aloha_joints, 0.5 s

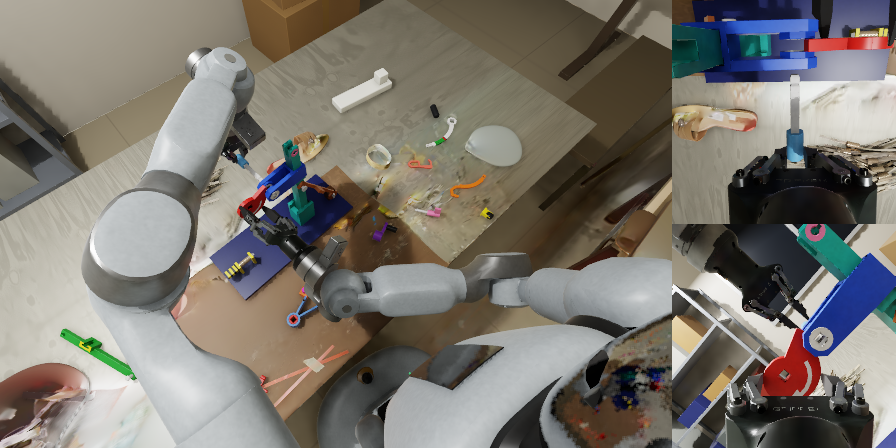R joints -47 77 -33 95 59 31 40, 571 75 242, 98 20 -2, 11 -65 -75, 70. L joints 147 84 -90 -46 0 -36 61, 703 40 252, 25 2 -97, -18 98 -2, 20. Camera 138 129 960, 36 -24 -90, -55 -83 0
[2.574, 1.474, -1.565, -0.799, 0.008, -0.622, 1.072, 0.19, -0.823, 1.341, -0.578, 1.662, 1.032, 0.543, 0.696, 0.68]

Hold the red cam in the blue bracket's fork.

[2.574, 1.474, -1.565, -0.799, 0.008, -0.622, 1.072, 0.00, -0.847, 1.336, -0.543, 1.673, 1.029, 0.519, 0.676, 0.28]
